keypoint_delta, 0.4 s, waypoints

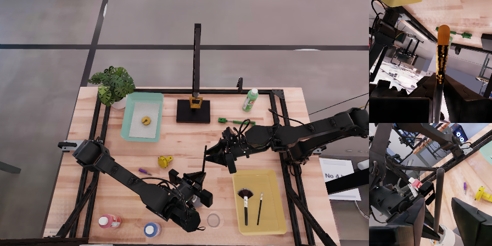R 71 745 226, -95 28 -14, 7 62 78, 29. L 56 808 177, 66 35 67, -75 37 55, 7. Camera 1025, -1 90 43, 100 1 0

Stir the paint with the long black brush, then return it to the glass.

R492502498501502504500496497 L500500500505497496494503504
